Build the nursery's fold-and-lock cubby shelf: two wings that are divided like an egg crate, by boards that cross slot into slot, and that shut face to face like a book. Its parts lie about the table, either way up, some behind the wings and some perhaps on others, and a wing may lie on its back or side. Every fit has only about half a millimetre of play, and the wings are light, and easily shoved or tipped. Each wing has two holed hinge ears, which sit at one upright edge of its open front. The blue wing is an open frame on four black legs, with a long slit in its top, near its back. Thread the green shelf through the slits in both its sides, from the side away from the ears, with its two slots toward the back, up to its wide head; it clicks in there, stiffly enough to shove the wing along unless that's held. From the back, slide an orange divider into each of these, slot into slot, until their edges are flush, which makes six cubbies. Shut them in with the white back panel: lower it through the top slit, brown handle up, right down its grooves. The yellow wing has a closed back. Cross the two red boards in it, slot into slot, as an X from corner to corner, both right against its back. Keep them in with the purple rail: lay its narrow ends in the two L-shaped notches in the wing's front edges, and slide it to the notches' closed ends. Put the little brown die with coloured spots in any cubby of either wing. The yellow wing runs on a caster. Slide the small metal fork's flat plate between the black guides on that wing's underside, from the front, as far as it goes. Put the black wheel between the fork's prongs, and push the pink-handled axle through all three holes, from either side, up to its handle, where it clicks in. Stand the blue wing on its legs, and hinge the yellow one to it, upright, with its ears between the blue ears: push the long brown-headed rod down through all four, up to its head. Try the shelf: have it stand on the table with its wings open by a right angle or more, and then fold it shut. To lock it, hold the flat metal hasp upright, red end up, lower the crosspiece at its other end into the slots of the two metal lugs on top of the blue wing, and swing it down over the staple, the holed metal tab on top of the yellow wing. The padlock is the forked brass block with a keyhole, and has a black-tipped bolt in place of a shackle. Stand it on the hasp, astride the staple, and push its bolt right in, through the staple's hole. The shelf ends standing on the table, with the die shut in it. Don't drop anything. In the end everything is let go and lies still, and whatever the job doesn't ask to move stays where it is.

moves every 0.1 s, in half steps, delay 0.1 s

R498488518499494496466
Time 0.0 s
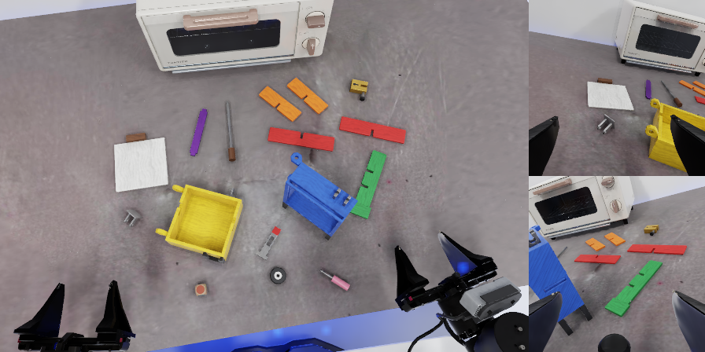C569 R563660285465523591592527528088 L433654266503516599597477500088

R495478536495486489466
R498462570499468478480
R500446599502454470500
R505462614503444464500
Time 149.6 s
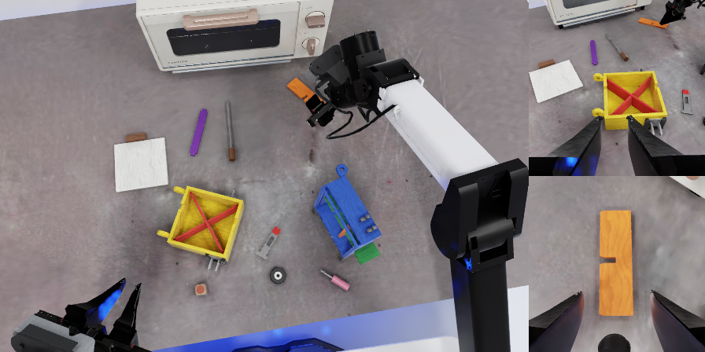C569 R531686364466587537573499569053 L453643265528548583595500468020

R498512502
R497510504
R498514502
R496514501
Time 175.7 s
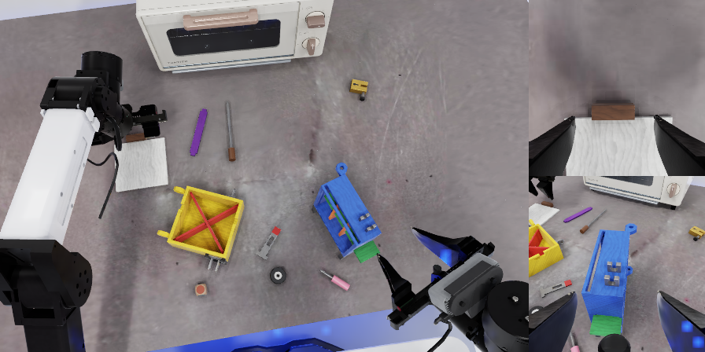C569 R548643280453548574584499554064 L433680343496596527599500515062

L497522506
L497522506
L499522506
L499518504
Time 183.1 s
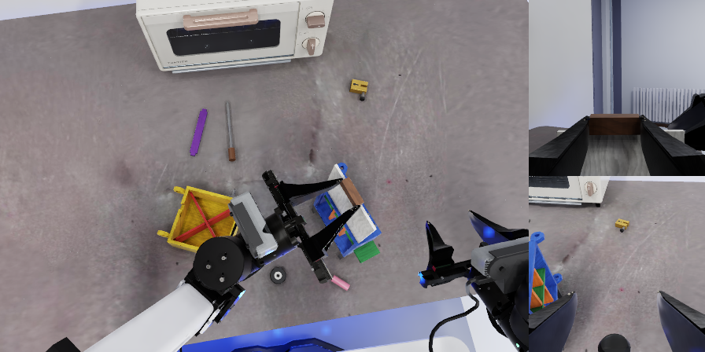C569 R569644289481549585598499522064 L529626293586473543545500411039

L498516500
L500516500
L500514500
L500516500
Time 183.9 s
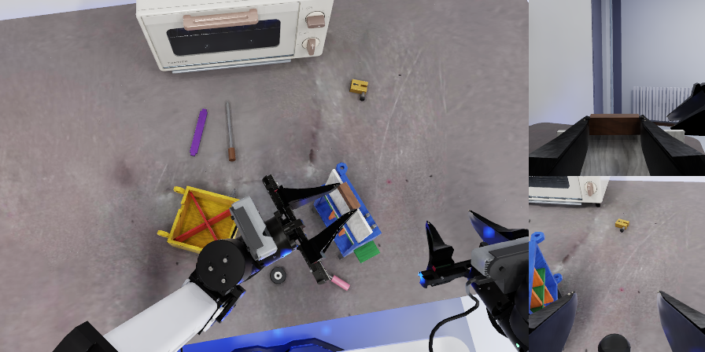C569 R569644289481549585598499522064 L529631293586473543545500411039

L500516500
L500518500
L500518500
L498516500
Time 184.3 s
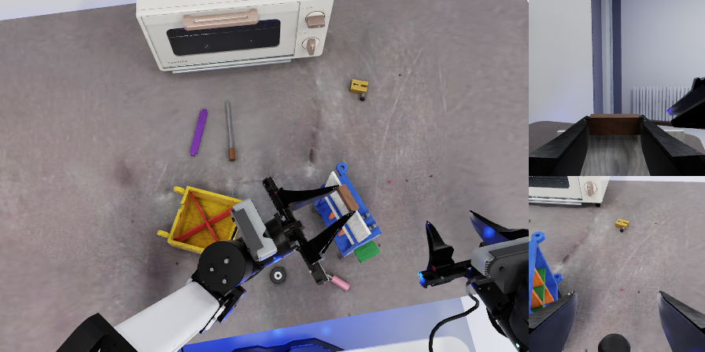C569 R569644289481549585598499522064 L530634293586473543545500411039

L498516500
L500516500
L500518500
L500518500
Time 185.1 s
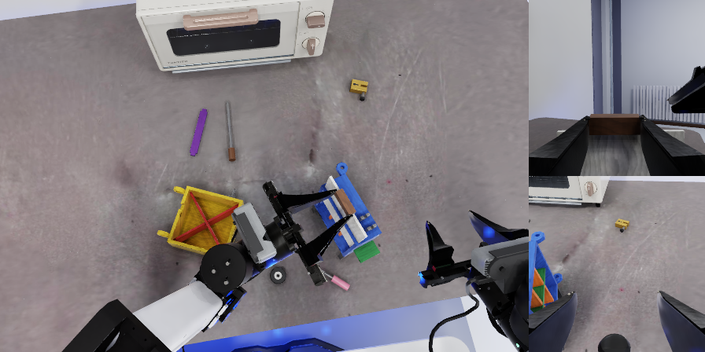C569 R569644289481549585598499522064 L529639293586473543545501411039

L500518500
L500516500
L500516500
L498518500
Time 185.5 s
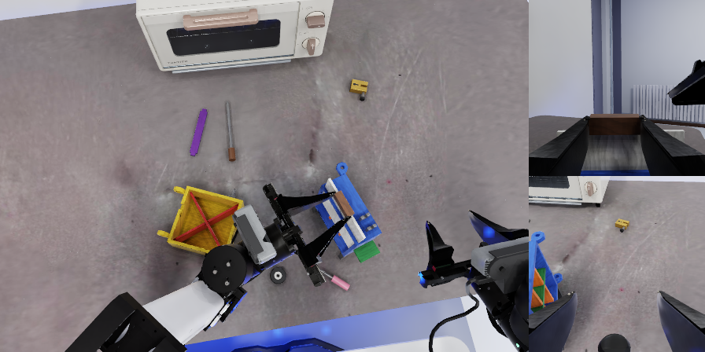C569 R569644289481549585598499522064 L530642293586473543545500411039

L498518500
L500518500
L500522500
L500528500
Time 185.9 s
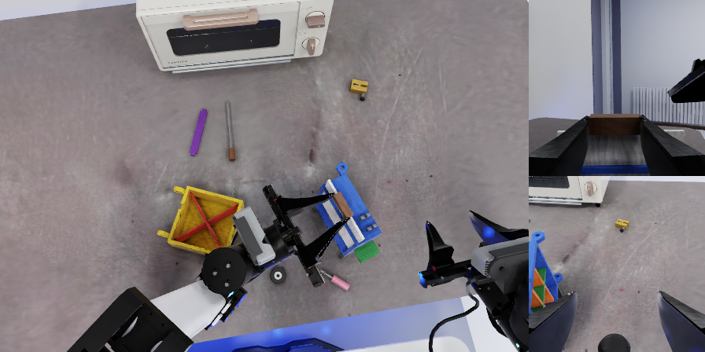C569 R569644289481549585598499522064 L529642293586471543545501411039

L502532502495498503490
L502536502495500505490
L502540502493500507490
L502540502493500507490
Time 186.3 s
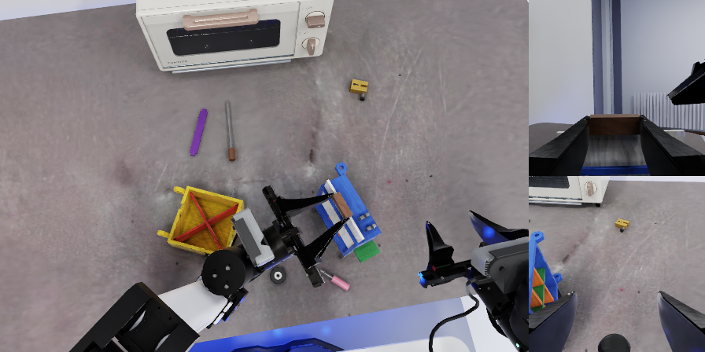C569 R569644289481549585598499522064 L529643293585468542545501411039

L500500500500500500490
hold
L500504500
L500504500
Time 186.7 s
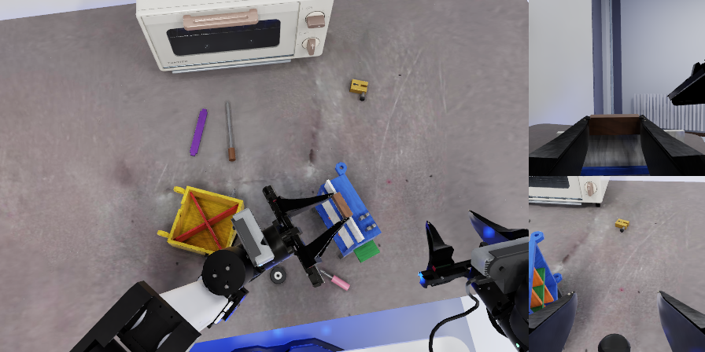C569 R569644289481549585598499522064 L529643293585467542545501411039

L500506500
L500510500
L500516500
L500520502
L502526502495500503490
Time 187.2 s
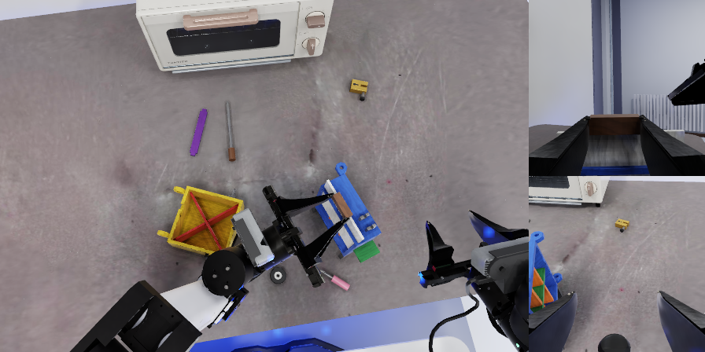C569 R569644289481549585598499522064 L529643293584467542545501411039

L501530504495498505490
L503536505493498507490
L504538503493498507490
L500500500500500500490
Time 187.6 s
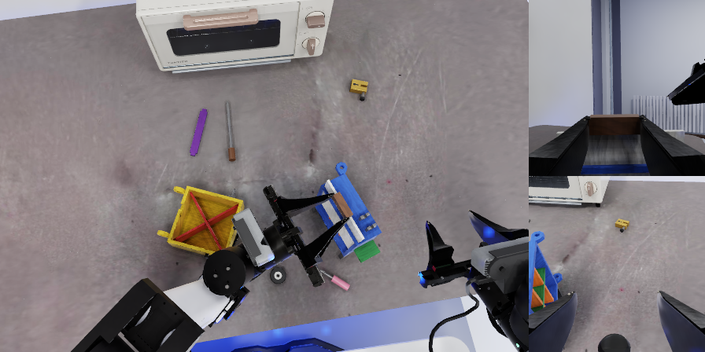C569 R569644289481549585598499522064 L529644293585467542545501411039

L500500500500500500490
hold
L500512500
L500512500
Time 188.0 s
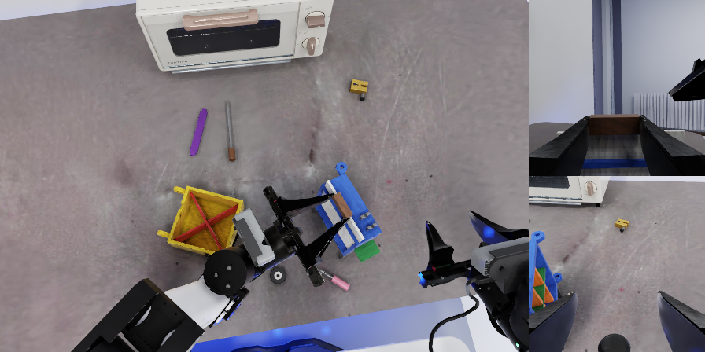C569 R569644289481549585598499522064 L530644293585468543545501411039

L500512500
L502518500495500503490
L502524502495500503490
L504528503495500505490
L502520502
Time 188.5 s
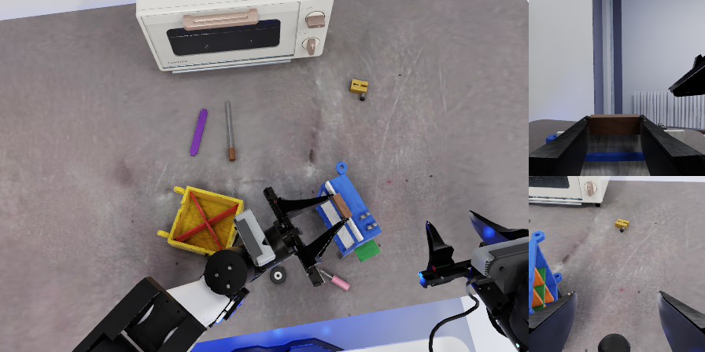C569 R569644289481549585598499522064 L530646293585469543545501411039

L502518502495500503490
L502520502
L502522502495498503490
L502520502
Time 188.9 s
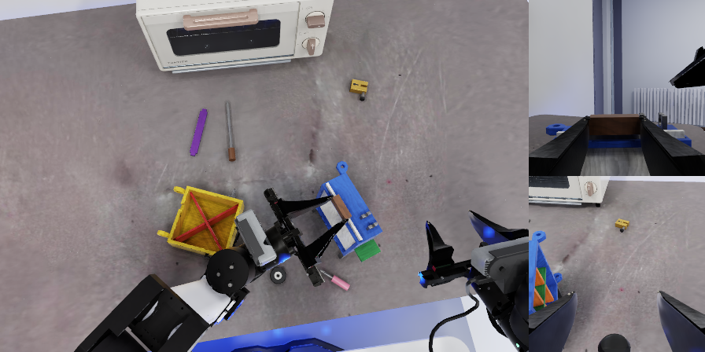C569 R569644289481549585598499522064 L530648294585471543545500411039

L502518500495498503490
L502522502494498503490
L502524502494500503490
L502522502494500503490
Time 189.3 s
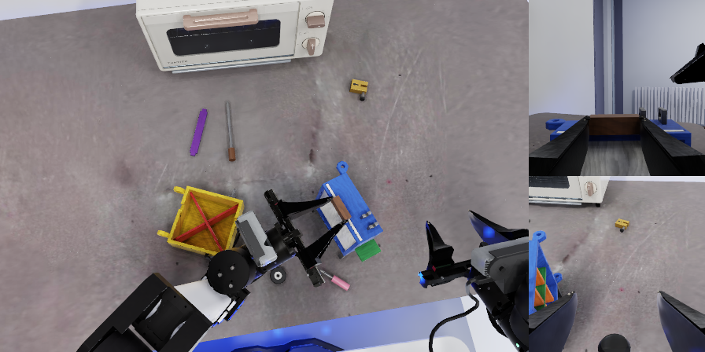C569 R569644289481549585598499522064 L530649294585471544546500411039

L500520502494500503490
L500520502494500503490
L500522502493500505490
L500522502493500505490
L500520502494500503490
L500518502495500503490
L500518502495500503490
L500514502495500503490
L500512502495500503490
L500512502495500503518
L500512502495500503518
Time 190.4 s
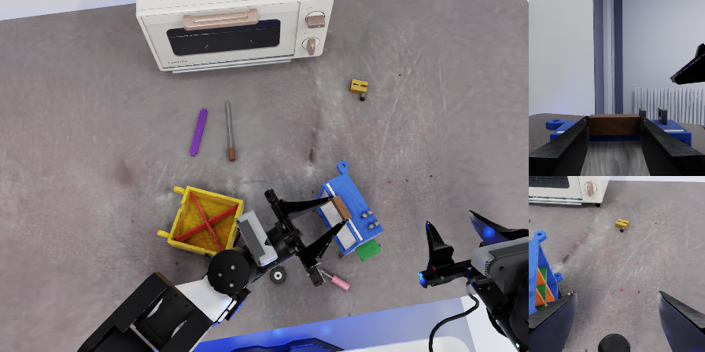C569 R569644289481549585598499522064 L530650294585471544546500411042

L502510500495500503512
L502508500
L502506500
L502506500
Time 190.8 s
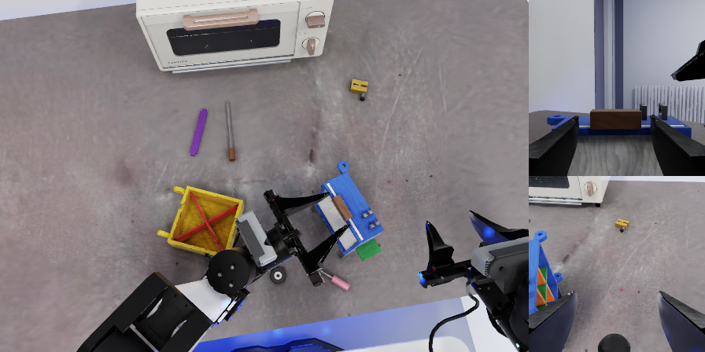C569 R569644289481549585598499522064 L530650294585472544546500411056

L502506500
L489494494
L478480487500500500500
L460462484495496503500
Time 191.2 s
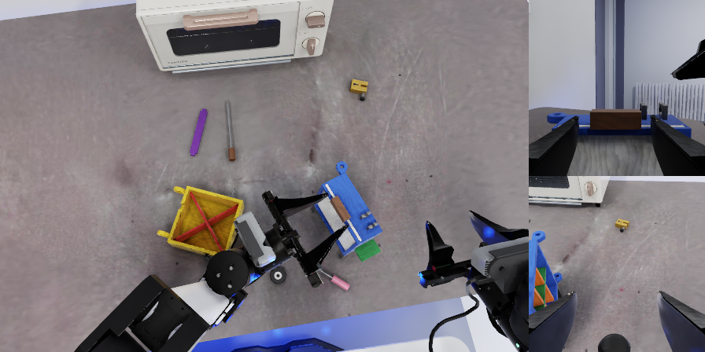C569 R569644289481549585598499522064 L529651293586475545546499411056

L444442482495492505500
L420444493486482512500
L403474503473476522500
L397498514466470530464
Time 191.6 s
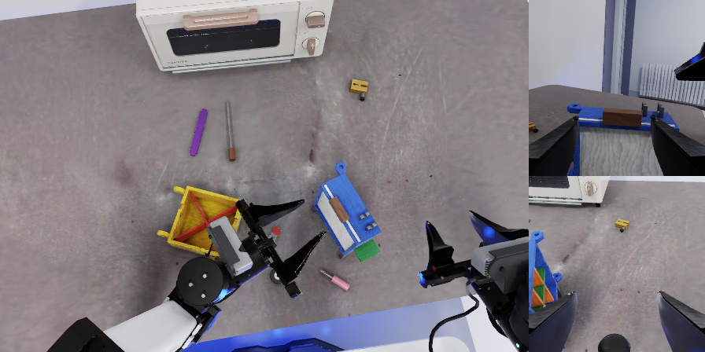C569 R569644289481549585598499522064 L517647290584490553552492415056

L401512519463470533464
L402522521463470535478
L402524523463470535500
L404524525465470536500
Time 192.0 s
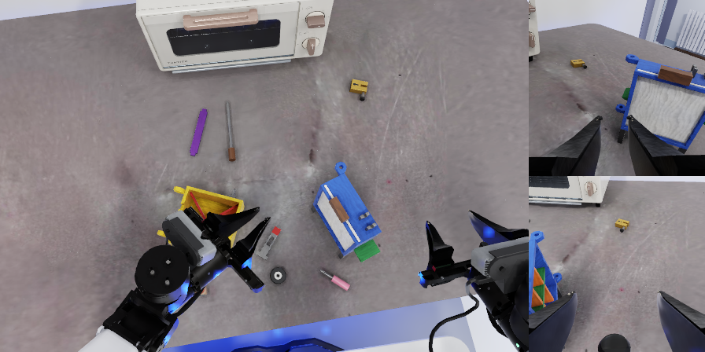C569 R569644289481549585598499522064 L497652292571527565570484430021

L404524525465470534500
L405526527465470534500
L407526530467472536500
L411530530469472536500
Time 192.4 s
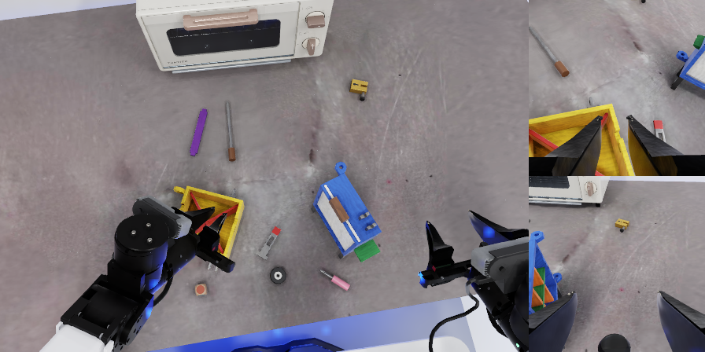C569 R569644289481549585598499522064 L479661295547561563585485450021

L415534533469472536500
L431534535474476531500
L444532537480480526500
L469522534492486517500
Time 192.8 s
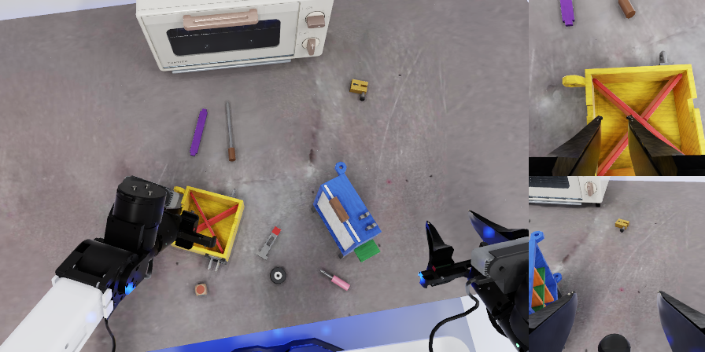C569 R569644289481549585598499522064 L464672298521585548595495468021

L485512532501490510500
L498492532508496503500
L504480529512498498500
L504474529515498496500
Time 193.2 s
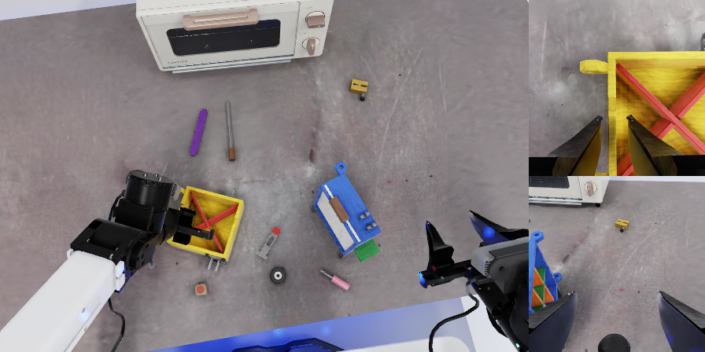C569 R569644289481549585598499522064 L461678299512590541596500473021

L504476529515498496500
L506474529515500496500
L504474527515500496500
L503480523512500498500
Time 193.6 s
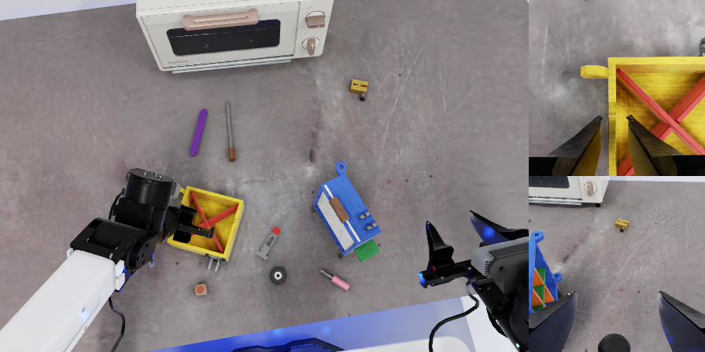C569 R569644289481549585598499522064 L461677300512589543596500473021

L502488514508500499500
L501494506
L499496504
hold
